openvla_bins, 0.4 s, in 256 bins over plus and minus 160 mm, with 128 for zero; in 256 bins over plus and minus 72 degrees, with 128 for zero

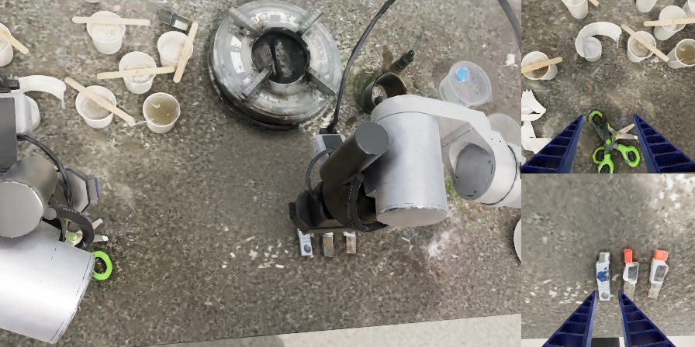R 84 86 724, -24 29 93, 97 -2 26, 30. L -267 8 570, -30 -23 92, 95 -12 28, 67. Camera 717, 25 -28 -93

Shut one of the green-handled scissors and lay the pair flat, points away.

204 110 98 128 128 128 76 132 196 157 98 131 77 160
